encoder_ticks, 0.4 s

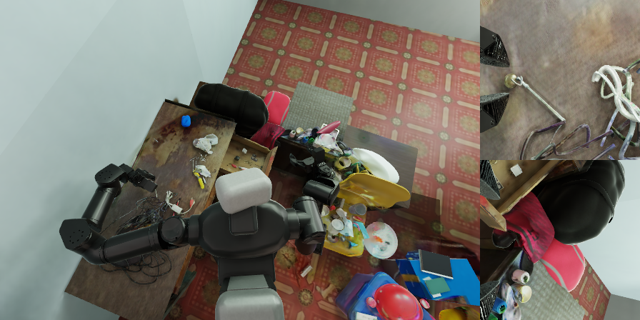R joints 19 -8 -27 -153 17 70 59, 381 -332 122, 78 23 -58, 29 -96 1, 92. L joints 95 77 75 -103 -19 -29 -61, 275 520 26, 1 0 -100, -82 57 -1, 31. Camera 4 3 1162, 31 -1 -95, -7 -100 -1
2260,1957,1741,311,2244,2840,2722,92,3128,2927,2905,880,1828,1717,1350,31

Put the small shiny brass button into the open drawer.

2260,1957,1741,311,2244,2840,2722,92,3137,2945,2888,898,1819,1724,1371,0
